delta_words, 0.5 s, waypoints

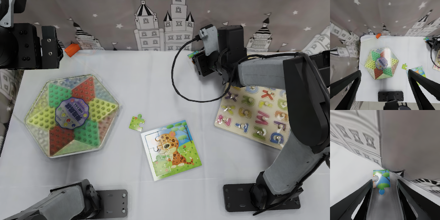R 128 657 439, -32 70 64, 88 -3 47, 51. L -244 370 251, -2 88 47, 100 0 5, 98. Camera 684, 1 94 35, 100 -1 0

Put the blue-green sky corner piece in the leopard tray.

R left 4 down 2 near 4 ccw 2 tipleft 2 open 1 L right 0 tipaway 0
